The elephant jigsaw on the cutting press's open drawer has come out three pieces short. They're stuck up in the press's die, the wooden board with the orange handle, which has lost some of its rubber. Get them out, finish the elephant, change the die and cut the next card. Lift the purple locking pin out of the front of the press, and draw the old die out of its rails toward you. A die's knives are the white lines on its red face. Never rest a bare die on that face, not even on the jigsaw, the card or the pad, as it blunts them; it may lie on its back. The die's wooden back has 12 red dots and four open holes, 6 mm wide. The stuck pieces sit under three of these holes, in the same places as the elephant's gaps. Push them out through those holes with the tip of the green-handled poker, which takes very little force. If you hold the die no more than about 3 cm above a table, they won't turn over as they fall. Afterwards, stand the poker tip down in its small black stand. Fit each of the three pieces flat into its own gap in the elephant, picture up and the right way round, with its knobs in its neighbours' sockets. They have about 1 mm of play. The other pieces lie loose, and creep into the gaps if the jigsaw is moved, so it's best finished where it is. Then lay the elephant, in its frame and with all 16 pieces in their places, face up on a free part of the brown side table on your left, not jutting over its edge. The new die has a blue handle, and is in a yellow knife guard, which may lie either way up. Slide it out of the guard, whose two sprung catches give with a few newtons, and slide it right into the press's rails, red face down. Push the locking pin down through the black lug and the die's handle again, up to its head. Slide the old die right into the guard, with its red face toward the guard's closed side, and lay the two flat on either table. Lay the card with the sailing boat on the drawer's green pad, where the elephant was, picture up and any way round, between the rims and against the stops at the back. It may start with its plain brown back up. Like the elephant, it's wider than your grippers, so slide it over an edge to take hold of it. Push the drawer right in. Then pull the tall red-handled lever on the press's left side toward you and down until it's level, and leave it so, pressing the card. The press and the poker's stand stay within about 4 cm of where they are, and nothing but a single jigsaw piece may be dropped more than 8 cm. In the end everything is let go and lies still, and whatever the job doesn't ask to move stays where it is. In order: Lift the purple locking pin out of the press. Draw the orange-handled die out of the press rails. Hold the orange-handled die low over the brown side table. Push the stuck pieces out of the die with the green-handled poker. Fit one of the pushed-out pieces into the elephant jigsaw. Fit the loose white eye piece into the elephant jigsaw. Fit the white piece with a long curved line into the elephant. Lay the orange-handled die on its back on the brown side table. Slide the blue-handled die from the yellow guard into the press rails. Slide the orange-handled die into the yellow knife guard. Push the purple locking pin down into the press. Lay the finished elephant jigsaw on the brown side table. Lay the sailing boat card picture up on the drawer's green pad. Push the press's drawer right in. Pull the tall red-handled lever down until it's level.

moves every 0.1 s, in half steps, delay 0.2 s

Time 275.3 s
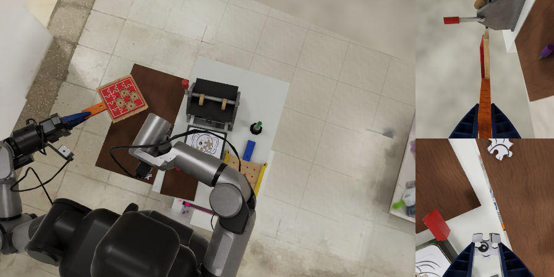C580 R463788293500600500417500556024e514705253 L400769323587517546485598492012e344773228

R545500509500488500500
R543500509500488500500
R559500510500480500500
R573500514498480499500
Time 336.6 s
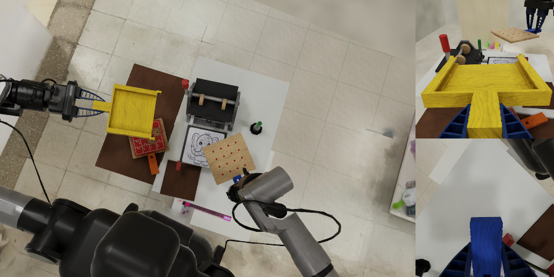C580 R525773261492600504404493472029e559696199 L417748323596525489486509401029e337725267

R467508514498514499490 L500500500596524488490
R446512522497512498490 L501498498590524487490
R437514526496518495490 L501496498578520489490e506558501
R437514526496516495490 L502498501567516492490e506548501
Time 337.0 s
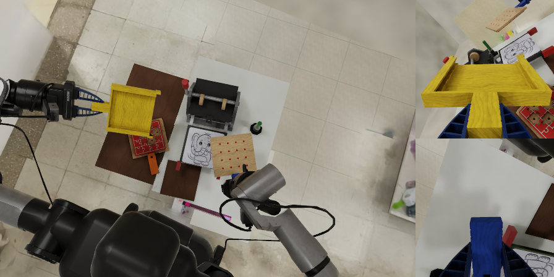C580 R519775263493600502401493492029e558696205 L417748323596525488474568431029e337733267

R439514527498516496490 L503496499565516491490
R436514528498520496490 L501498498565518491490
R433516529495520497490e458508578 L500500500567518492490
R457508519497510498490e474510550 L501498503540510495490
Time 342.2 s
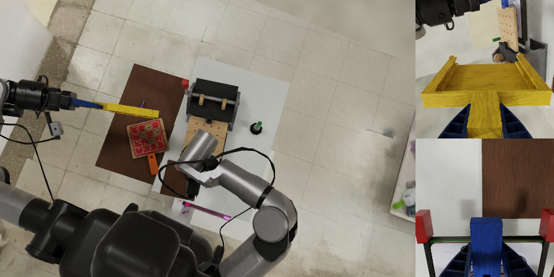C580 R491790281499600498402500521029e538700240 L417748323596525489478595520029e337737267

R496498511
R498498512
R498500512
R497500514
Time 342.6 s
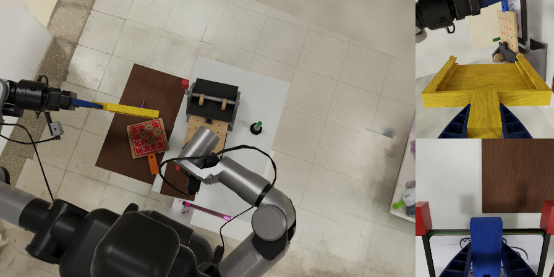C580 R491790284499600498402500521029e537700241 L417748323596525489478595520029e337737267

R497498514
R497498514
R497500514
R497500514
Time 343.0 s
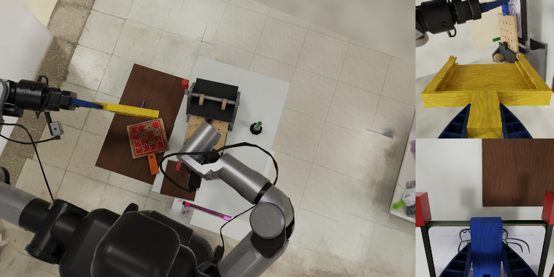C580 R492790287500600498402500521029e536701242 L417748323596525489478595520029e337737267

R497498514
R497498514
R497500514
R495500509
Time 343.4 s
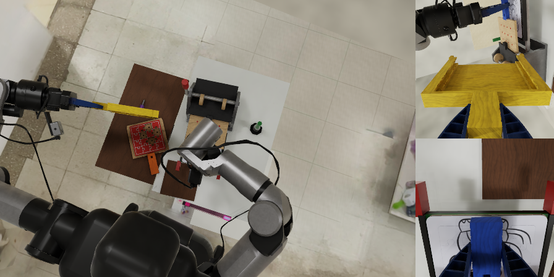C580 R492790290499600498402500521029e535702243 L417748323596525489478595520029e337737267

R495498509
R496498511
R496498516
R497498514
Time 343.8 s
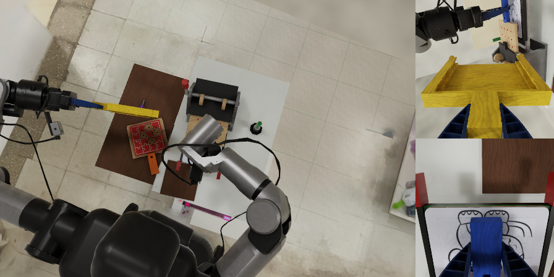C580 R493790292499600498402500521029e534703244 L417748323596525489478595520029e337737267

R497498514e491492504
R497500514e489492503
R497498517
R496498516
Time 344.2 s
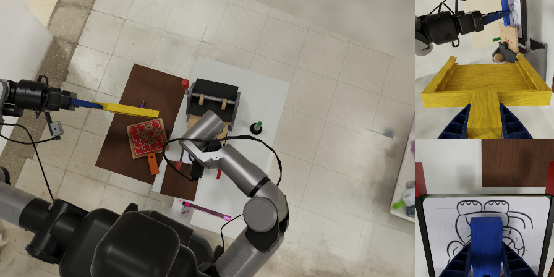C580 R494790295499600497402500521029e532703245 L417748323596525489478595520029e337737267

R496498516
R497498514
R497498514
R497498514
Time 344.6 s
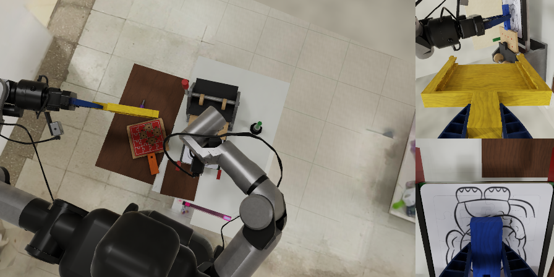C580 R494790298499600498402500521029e531703246 L417748323596525489478595520029e337737267

R496498516
R496498516
R495498513
R496498511
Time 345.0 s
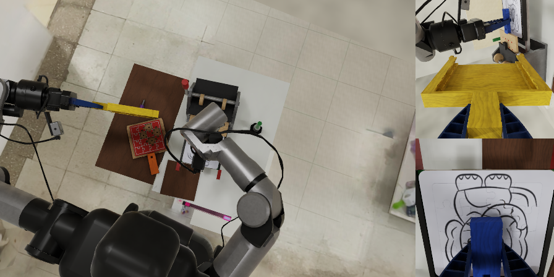C580 R495790301500600498402500521029e529704247 L417748323596525489478595520029e337737267

R495498513
R494498515e488494505
R494498515e486492504
R497498517
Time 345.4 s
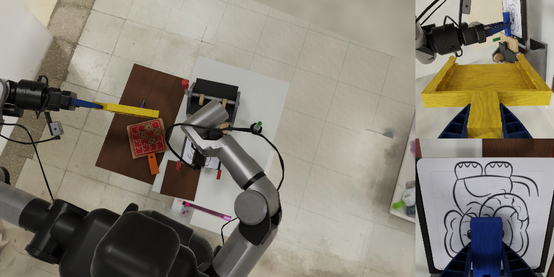C580 R495790303499600497402500521029e528705248 L417748323596525489478595520029e337737267

R497498517
R496498516
R496498516
R497498514
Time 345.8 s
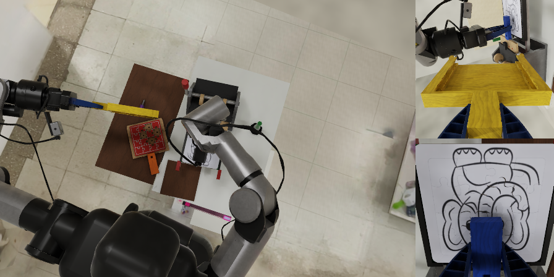C580 R496790307500600498402500521029e525705250 L417748323596525489478595520029e337737267

R496498516
R496498516
R494498515
R494498515
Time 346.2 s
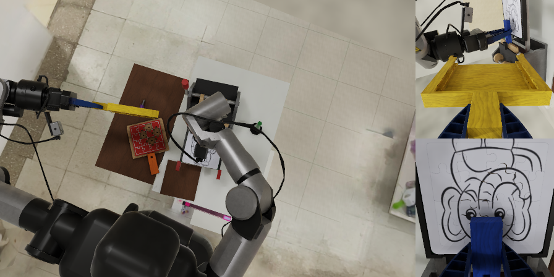C580 R497790310500600498402500521029e523706251 L417748323596525489478595520029e337737267

R496498516
R496498516e486498504
R494498515e486496504
R497498517
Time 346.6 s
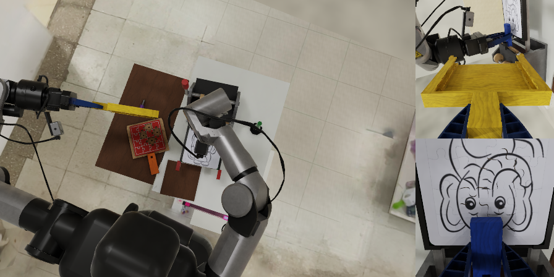C580 R497790312499600497402500521029e521708252 L417748323596525489478595520029e337737267

R495498509
R500500500500500500490
hold
hold
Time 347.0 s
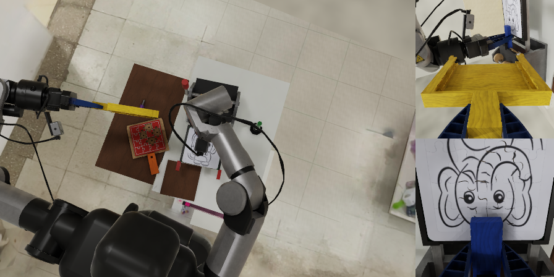C580 R498790313499600497402500521029e519708253 L417748323596525489478595520029e337737267

hold
hold
R497500501500500500520
R497500501500500500520
R497500501500500500516
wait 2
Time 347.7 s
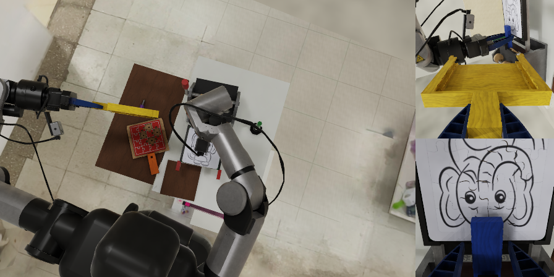C580 R498790313499600497402500521047e519708253 L417748323596525489478595520029e337737267

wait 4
R498480496
R497464494
R487464470502492501500
R476476445502484501500
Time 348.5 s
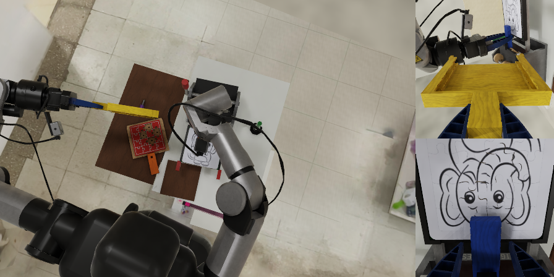C580 R497787313500600497402500521048e520706252 L417748323596525489478595520029e337737267

R478484449500486500500
R479492447500486500500
R474498440502484501500
R472500431502482501500
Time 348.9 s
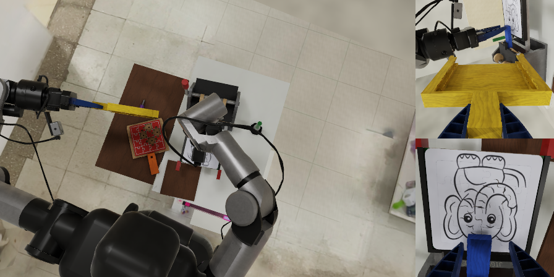C580 R493783302499600497401500512048e525699247 L417748323596525489478595520029e337737267

R482500458500488500500
R481500460501488498500e519502490
R471500447503486499500e523502488
R463502435499482502500
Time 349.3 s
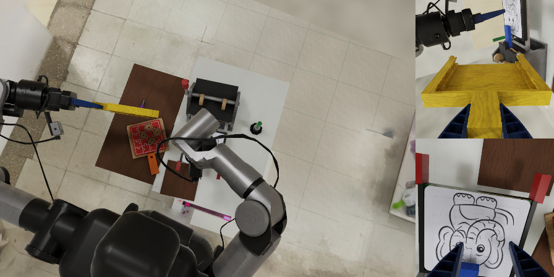C580 R489783292501600499400501503048e529696243 L417748323596525489478595520029e337737267

R452502459499484502500
R437502481502486501500
R435504489502486501500
R436504496500488500500e465520529
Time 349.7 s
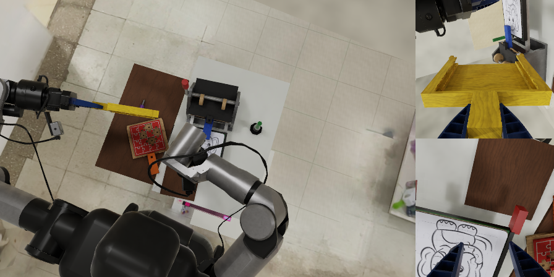C580 R478784284500600499400500493048e528696244 L417748323596525489478595520029e337737267

R432504503500488500500e458526534
R425504503501488503500
R455502502502494501500
R456504505503494499500
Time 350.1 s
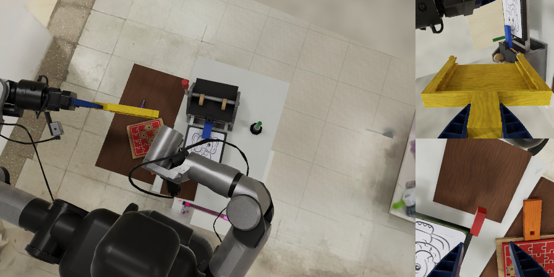C580 R465785283500600499401500484048e520698249 L417748323596525489478595520029e337737267

R440508508501490498500
R430510506500488500500
R449526505500494500500e461532520
R467540502e477536517
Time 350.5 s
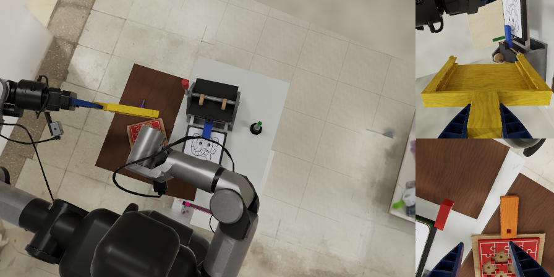C580 R454786285500600500402500478048e511701252 L417748323596525489478595520029e337737267

R477542496499498502500
R482534499
R488524500
R493520501
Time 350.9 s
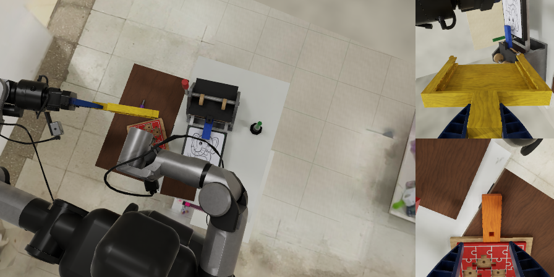C580 R448793285500600501403500477048e506706255 L417748323596525489478595520029e337737267

R495518502
R496518500
R497516501
R498516499
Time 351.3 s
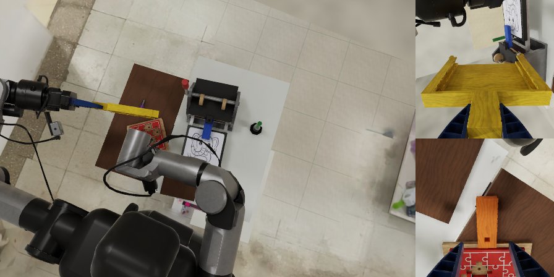C580 R446797285500600501403500477048e504708256 L417748323596525489478595520029e337737267

R497516501
R496516500
R498508499
hold
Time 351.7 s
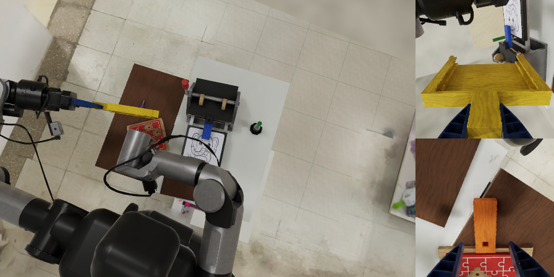C580 R446800285500600501403500477048e503709256 L417748323596525489478595520029e337737267

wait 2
R501512498
R501522498
R502534497
R500540496
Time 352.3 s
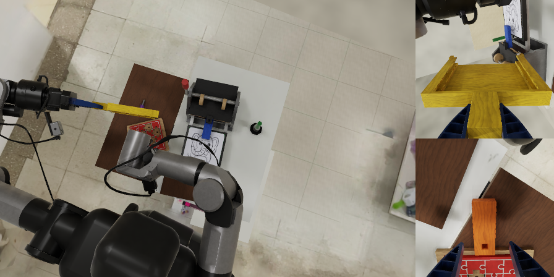C580 R446802286500600501403500477048e503711257 L417748323596525489478595520029e337737267

R501538494 Le497480498
R501532494497498501500 Le497476498
R500522496
R500514500
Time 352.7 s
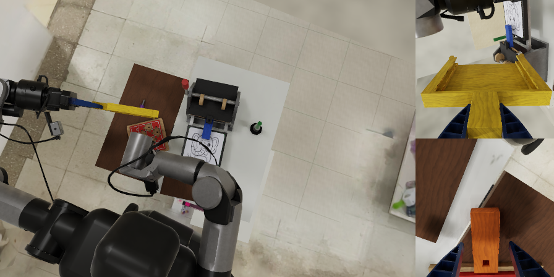C580 R446809285500600500403500477048e503714258 L417747323596524489478595521029e337735267

R499506502500500500460
R500502500500500500460
R500500500500500500468
R500500500500500500472
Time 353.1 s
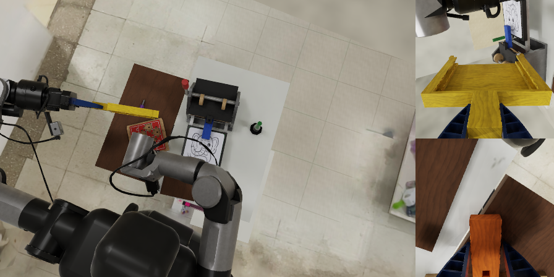C580 R446810285499600500403499477029e503715258 L417748323596525489478595520029e336734267

R500500500500500500472
R500500500500500500472
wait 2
R500490500
R500480500
R502456501500496500490
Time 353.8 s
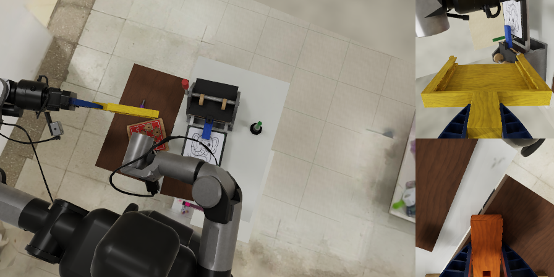C580 R446810285500600500403500477029e503714258 L417748323596525489478595520029e336734267

R504440498502492501490 Le498482499
R513432498504486500490 Le498480499
R521432491504478500490
R515454494503484502490e530482492
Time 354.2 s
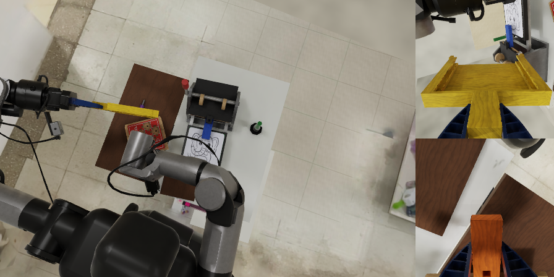C580 R448800284500600500404500471029e506710256 L417748323596524489478595520029e336732267

R527462490503482502490e541488489
R542458482503472502490
R535466487503480502490
R541482484501484503490
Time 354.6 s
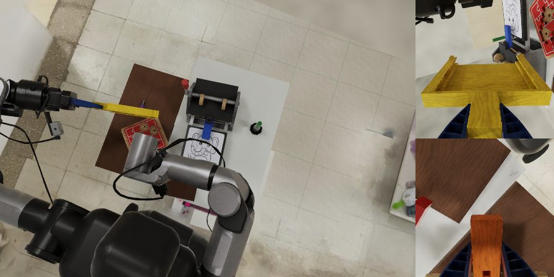C580 R454790282499600503410500456029e514705253 L417748323596525489478595520029e336731267

R557490477501480503490 Le500484500
R560492479502482501490 Le500482500
R558494478503482502490
R562496475502482504490
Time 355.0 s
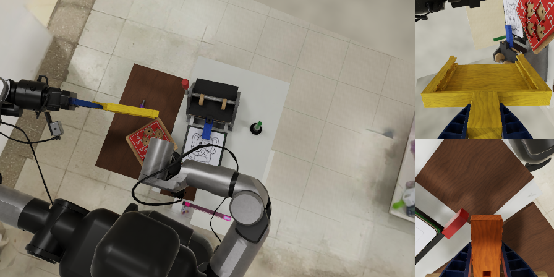C580 R464787278497600504417500444029e527703248 L417748323596524489478595520029e336730267

R568498474502482504490
R540498486502490501490e537488468
R538498485502490501490e533486466
R556496479503484502490
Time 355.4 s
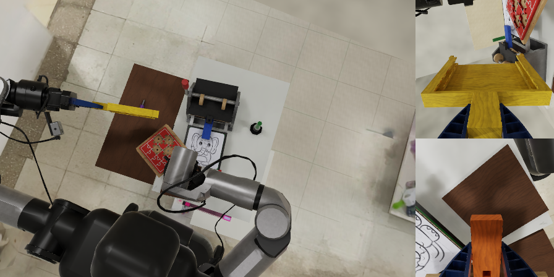C580 R476787274495600505424499436029e540703240 L417748323596525489478595520029e336729267

R570500473502484501490
R541500484500490500490 Le500486500
R540498486501492503490 L505502496501502498490e500488500
R555498480502484504490 L508506493503502499490
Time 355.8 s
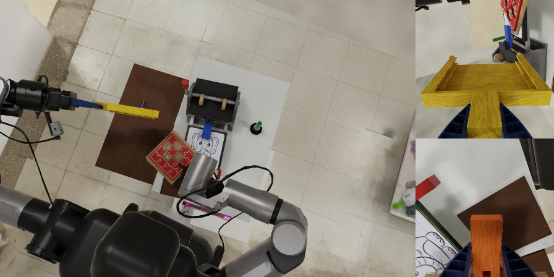C580 R487787270494600506431500428029e548702230 L417747323596524489478595521029e336729267

R567500476501486503490 L510504494505504498490
R538498485501492503490 L506502497
R540498486500494504490 L516504493509504496490
R555498480499490506490 L525506489515508494490
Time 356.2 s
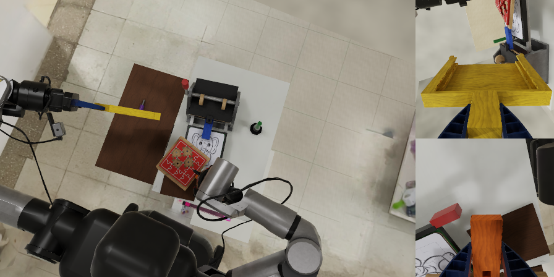C580 R498787266492599506438500421029e556704220 L419748322596524488479595523029e337728267

R569500479496494507490 L529508484516510493490
R543500490 L519504490510506494490
R543498492497500505490 L520506489512508495490
R557498484498494508490e513498448 L528508486517510494490
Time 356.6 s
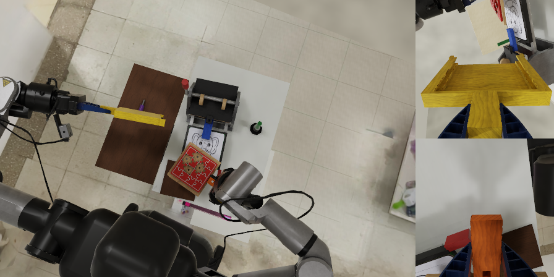C580 R508786263488599504443496418029e561705209 L423750320597521485484593533029e337731268

R573498484498498508490 L532508484517510494490
R544500491 L520504489509506496490
R544500491497500505490 L522504489512508495490
R557500484495494509490 L528508486517510494490
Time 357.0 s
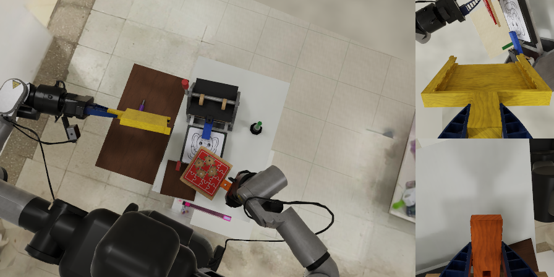C580 R519786260483599501446492416029e563705201 L429752317596520481490590543029e338735270

R573500484493500508490 L535508483518512492490
R543500490 L522506489510508494490
R543500490497500505490 L523504488513508493490
R557498484498494508490 L532510484520510493490
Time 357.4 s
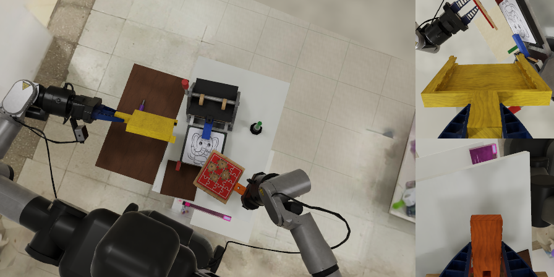C580 R530786257478598498449487415029e564706196 L434754315596518477497585553029e340739272

R563500485496498507490 L533508482518510492490
R548500488497500505490 L539510480521514491490
R537500491497500505490 L548514476527516490490
R522500494 L551512474527518488490
